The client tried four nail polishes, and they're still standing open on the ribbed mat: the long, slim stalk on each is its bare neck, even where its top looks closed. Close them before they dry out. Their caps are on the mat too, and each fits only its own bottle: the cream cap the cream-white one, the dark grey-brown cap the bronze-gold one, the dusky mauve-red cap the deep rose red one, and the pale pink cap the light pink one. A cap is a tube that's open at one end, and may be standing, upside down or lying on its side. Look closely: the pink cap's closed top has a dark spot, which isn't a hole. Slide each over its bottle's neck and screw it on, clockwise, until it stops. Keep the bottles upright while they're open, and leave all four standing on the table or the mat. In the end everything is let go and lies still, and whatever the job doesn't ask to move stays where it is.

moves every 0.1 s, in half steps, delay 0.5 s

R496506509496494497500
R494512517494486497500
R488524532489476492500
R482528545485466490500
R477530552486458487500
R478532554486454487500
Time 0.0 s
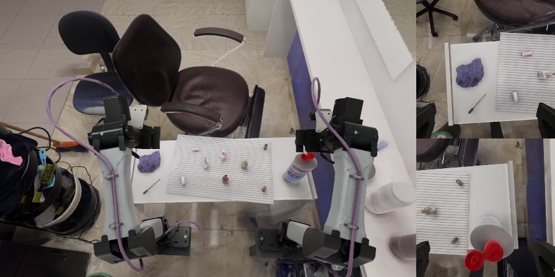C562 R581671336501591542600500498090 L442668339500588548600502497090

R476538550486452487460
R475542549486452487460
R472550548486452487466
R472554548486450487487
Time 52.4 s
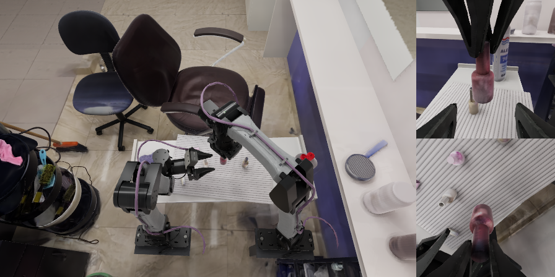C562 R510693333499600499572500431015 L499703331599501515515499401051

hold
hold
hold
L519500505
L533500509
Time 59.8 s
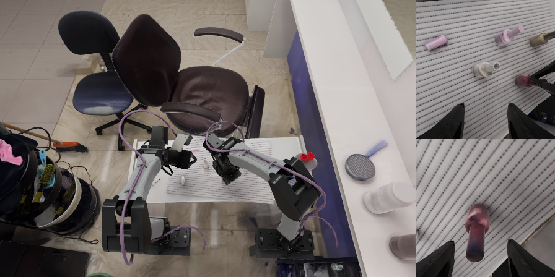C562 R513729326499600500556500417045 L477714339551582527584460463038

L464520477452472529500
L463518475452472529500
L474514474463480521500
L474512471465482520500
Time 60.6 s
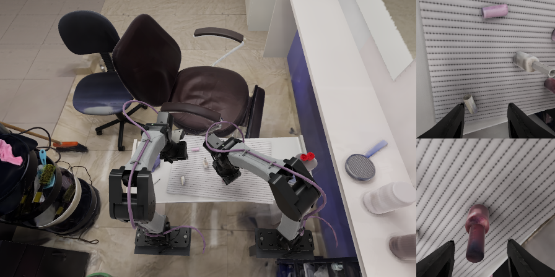C562 R514729326499600500556500417045 L467719342524597504597476500038

L482506471469488515500
L479506475468486516500
L484504475473488513500
L488502470477492508500
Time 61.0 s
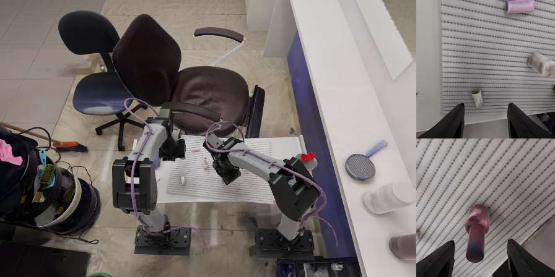C562 R514729326499600500556500417045 L465720342518598496598482509038

L491500468482496505500
L494500473484498504500
L495500475486498503500
L495500475486498503500
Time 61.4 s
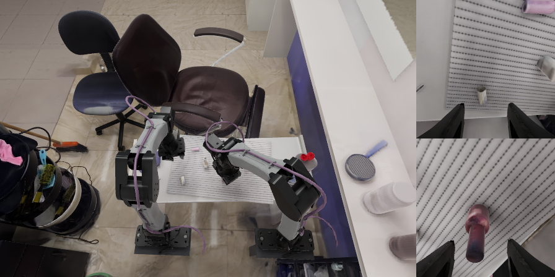C562 R514729326499600500556500417045 L463721343513598488598489517038

L497500479488500502500
L498500485492500502500
L498498492
hold
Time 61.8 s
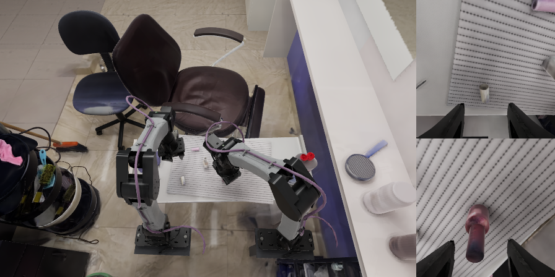C562 R514729326499600500556500417045 L462721341512598485598491519038

hold
hold
hold
hold
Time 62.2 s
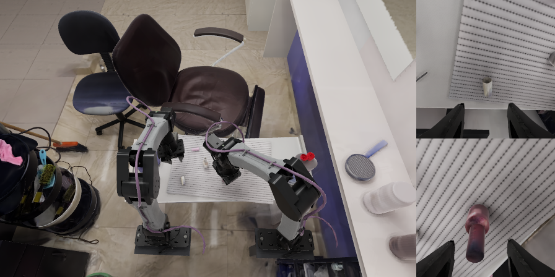C562 R514729326499600500556500417045 L462721339511597481598493519038

R500486500 L505508497494498501500
R500472500 L510514490488496502500
R496458505504492503500 L518530479477494504500
R490446510508484507500 L524542466469492506500
R486446515512476509500 L522548465472494504500
R486452515513474511500 L516546468481494504500
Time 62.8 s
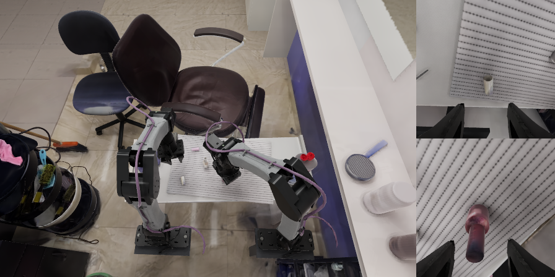C562 R514729325500600500556500417045 L461721339511597480598493520038

R486462515514474508500 L509538472489496501500
R486468515513478507500 L507536475494496501500
R482468517517470509505 L508526486
R478468522520462514505 L507520492
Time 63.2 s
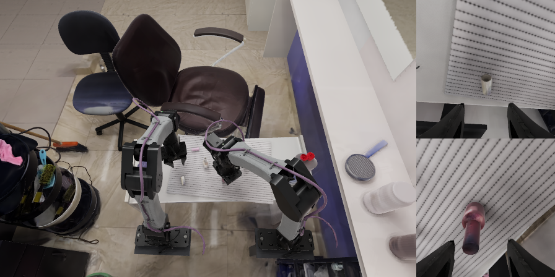C562 R514725325500600500560500420045 L464727336509594468597499522038

R481470522519468513500 L506514494
R480474521520466514500 L505512493
R480478521519462513500 L504510491
R482480517518468511500 L503510489
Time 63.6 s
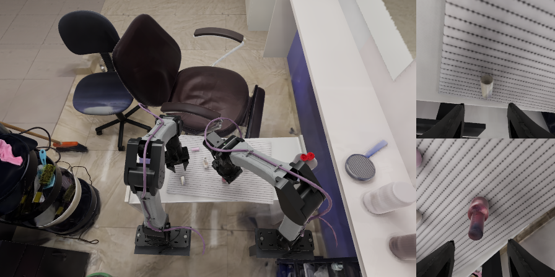C562 R513723325499600502568502427047 L465731333508593464597501524038

R477476520520464514500 L504508491
R477476520521462513500 L504506495
R479478519519470513500 L503502498
R480480518514480513500
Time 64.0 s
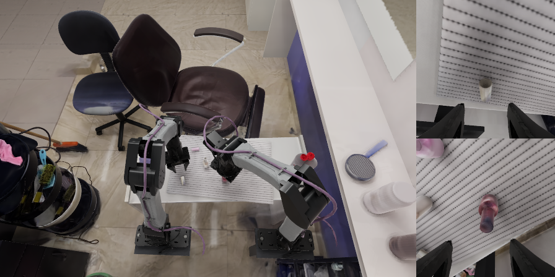C562 R512721327494600507579509439049 L465732333508593465597501525038

R483482514510488510500
R484484512508492509500
R485484511508494509500
R485484511508496509500
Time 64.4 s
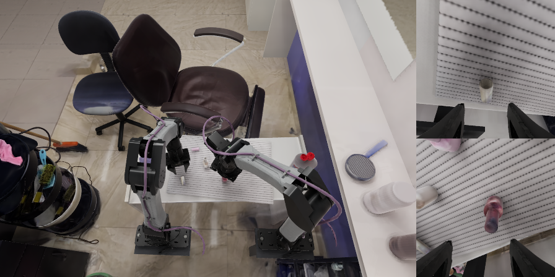C562 R511720327490599510586514451049 L465733332508593464597501524038

R487484510507496508500
R490490506504498507500
R495496503
R497498502
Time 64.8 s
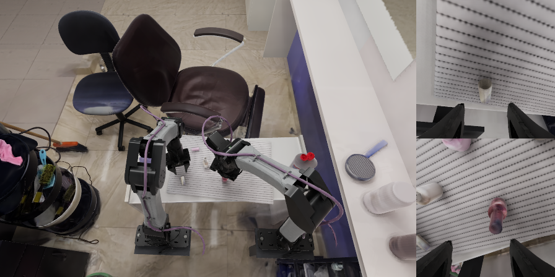C562 R510719328489599512589516456049 L466733332508593464597501525038

hold
hold
hold
L502512492500498500500
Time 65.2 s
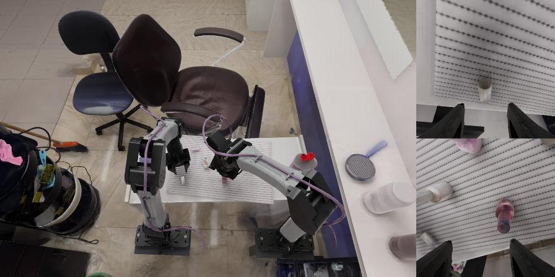C562 R509718329485598515589520458049 L466733332508593464597501525038

L503522485499496498500
L503524485
L504522495
L505520504
L505520504
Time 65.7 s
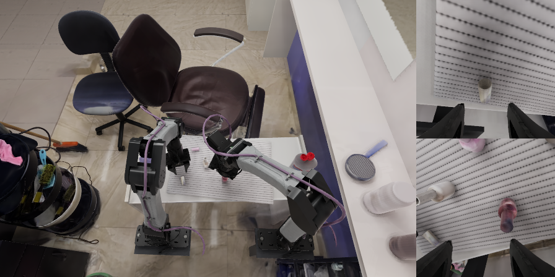C562 R508718329484598515589521459049 L466733332508593464597501525038

L505520502
L505518502
L505518502
L504518503
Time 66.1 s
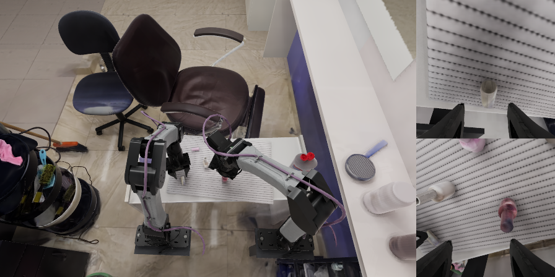C562 R508718329484598515589521459049 L466737328509592462597501526038

L503516501
L504512503
L504508503
L502508503
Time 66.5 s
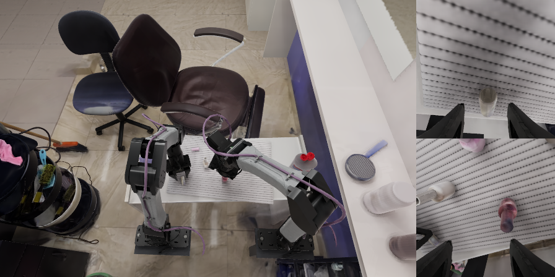C562 R508718329484598515589521459049 L466739328509592463596501526038

L501506502
L501506502
L501504502
hold
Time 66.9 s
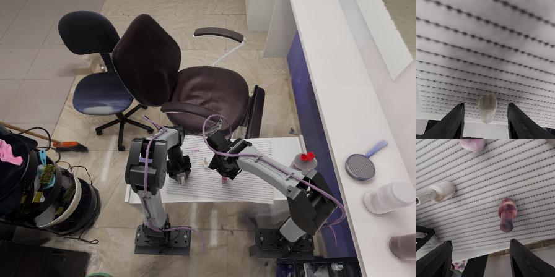C562 R508718329484598515589521459049 L466741327510593464596500526038

hold
hold
hold
L500500500501498502462
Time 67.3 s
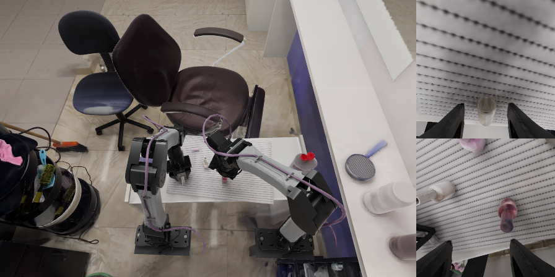C562 R508718329484598515589521459049 L466741328510593464596500526038

L500500500501498502462
L500500500500500500485
L500500500500500500485
L500500500500500500485
R498498501505494497500 L500486500
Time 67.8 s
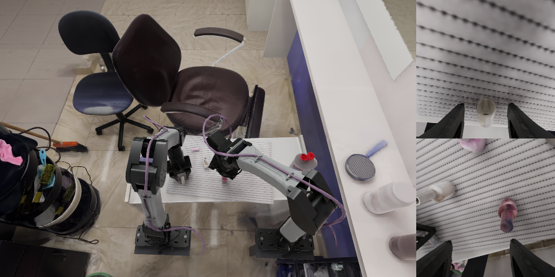C562 R508718329484598515589521459049 L466742328510593464596500527016

R497496502510488494500 L500472500
R496494505517476490500 L505452504499494494490
R492492507525466488500 L508434509499488489490
R490490510532460484500 L514424517499480482490
R488486516537458484500 L518422520498474476490
R487484519539456483500 L520426519497470470490
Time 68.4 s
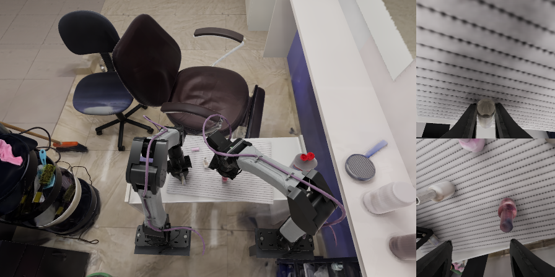C562 R508717329485598515589520459049 L466742328509593463596501527016

R487484521540456485500 L524430519495466466490
R488484523540456485500 L529430518493464463490
R485484522540456485500 L531428522495464462490
R481482524540456485500 L533428525496464461490
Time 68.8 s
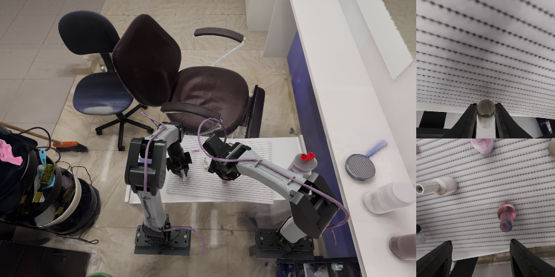C562 R507717328487597522595519475049 L468736330516592464595496531016

R480480525540456485500 L533428525496462461490
R480478525542456485500 L533428525495462459490
R479478523542456485500 L532426528495462459490
R478476522542456485500 L533424530497462458490
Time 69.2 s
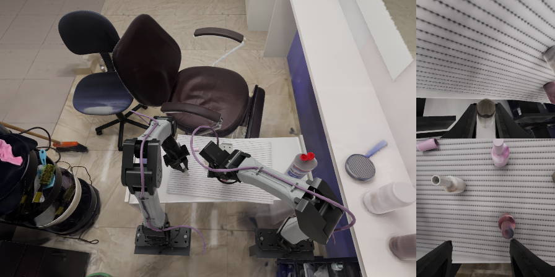C562 R506715329488593535599513501049 L471727334538586466586482548016

R475474525541456486500 L532422532498462460490
R475472525542456488500 L532424532498462460490
R474472524542454488500 L530422533499462462490
R472472520543454487500 L520436528502472471490
